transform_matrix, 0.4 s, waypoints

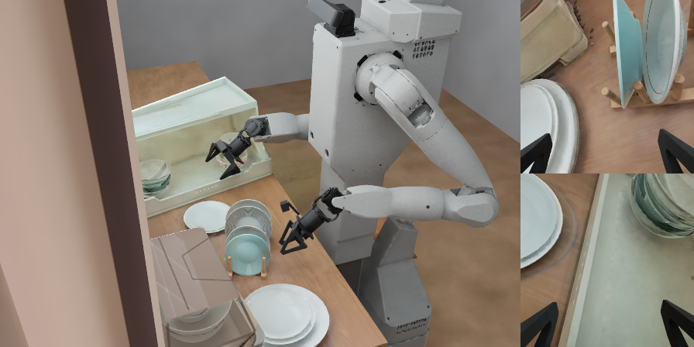R 437 -238 99, 76 1 -65, 32 -88 36, 89. L 365 260 112, 78 1 -63, -33 -85 -42, 89. Camera 887 1500 1299, -28 -78 -56, -94 34 0
right matrix: 0.566 0.318 0.761 0.437 0.482 -0.876 0.009 -0.238 0.669 0.362 -0.649 0.099; gripper: 0.089
left matrix: 0.535 -0.327 0.779 0.365 -0.530 -0.848 0.008 0.260 0.658 -0.417 -0.627 0.112; gripper: 0.089

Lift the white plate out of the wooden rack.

left matrix: 0.521 -0.348 0.779 0.361 -0.518 -0.855 -0.036 0.240 0.679 -0.384 -0.625 0.116; gripper: 0.075
